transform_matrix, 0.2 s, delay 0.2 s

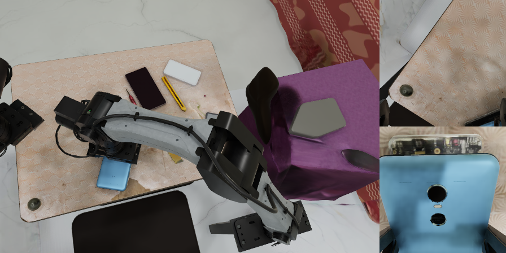R 269 44 35, -1 -2 -100, -40 -92 2, 72. L 301 244 153, 10 10 -99, 65 -76 -1, 97. Camera 62 1 728, 33 -21 -92, -25 -96 14
right matrix: 0.918 -0.397 -0.012 0.269 -0.397 -0.918 -0.016 0.044 -0.005 0.020 -1.000 0.035; gripper: 0.072
left matrix: 0.756 0.647 0.097 0.301 0.640 -0.762 0.098 0.244 0.137 -0.012 -0.990 0.153; gripper: 0.097

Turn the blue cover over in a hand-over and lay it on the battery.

right matrix: 0.919 -0.395 -0.013 0.279 -0.395 -0.919 0.001 0.040 -0.012 0.004 -1.000 0.023; gripper: 0.066
left matrix: 0.756 0.648 0.096 0.301 0.641 -0.762 0.096 0.244 0.135 -0.011 -0.991 0.153; gripper: 0.098
